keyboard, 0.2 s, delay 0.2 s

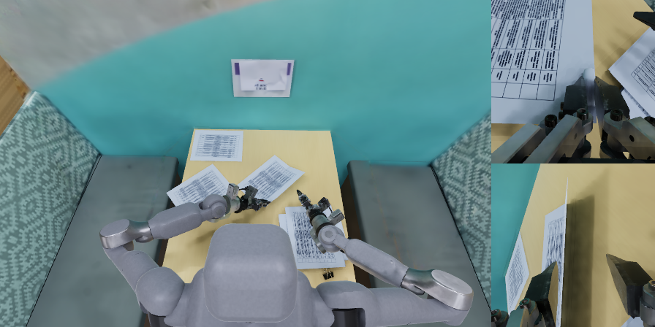R 231 1120 583, -23 46 86, 53 80 -29, 45. L 84 1133 553, 75 56 35, 62 -42 -67, 9. Camera 1198, -2 83 56, 100 2 0

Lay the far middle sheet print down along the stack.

R> a7 f2 w5 e2 j3 L> x9
